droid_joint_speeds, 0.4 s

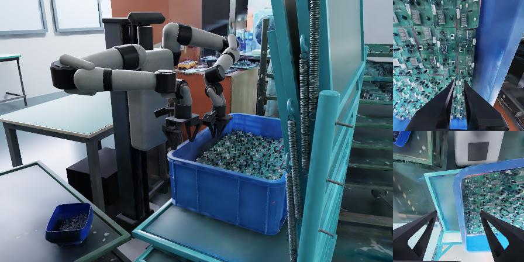R joints -26 85 -19 -141 -13 -48 -87, 311 -188 263, 0 -2 -100, 2 100 -2, 89. L joints -70 46 -82 -130 41 73 -26, 283 71 197, -5 -5 -100, -99 -10 6, 19. Camera 916 -975 666, -54 77 -34, 82 57 0

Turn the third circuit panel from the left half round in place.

[0.00, 0.00, 0.00, 0.00, 0.00, 0.00, 0.00, 0.01, -0.19, -0.58, -0.30, 0.53, 0.94, -0.19, 0.91, 0.78]
